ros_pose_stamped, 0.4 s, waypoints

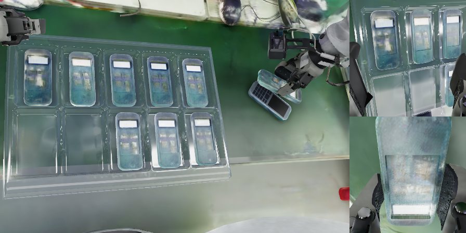R 436 -357 66, -17 21 -96, 88 -41 -24, 53. L 452 242 209, 52 -35 -78, -5 -92 38, 76. Camera 146 190 704, 29 -35 -89, -11 -94 33
right_pose: {position: {x: 0.4356, y: -0.3570, z: 0.0660}, orientation: {x: -0.838, y: -0.528, z: 0.013, w: 0.136}}
right_gripper: {position: 0.0527}
left_pose: {position: {x: 0.4519, y: 0.2421, z: 0.2086}, orientation: {x: 0.942, y: 0.028, z: 0.272, w: 0.193}}
left_gripper: {position: 0.0765}

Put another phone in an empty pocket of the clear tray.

right_pose: {position: {x: 0.4111, y: -0.2489, z: 0.0789}, orientation: {x: -0.698, y: -0.707, z: 0.019, w: 0.112}}
right_gripper: {position: 0.0121}
left_pose: {position: {x: 0.4519, y: 0.2421, z: 0.2087}, orientation: {x: 0.942, y: 0.028, z: 0.273, w: 0.194}}
left_gripper: {position: 0.0758}
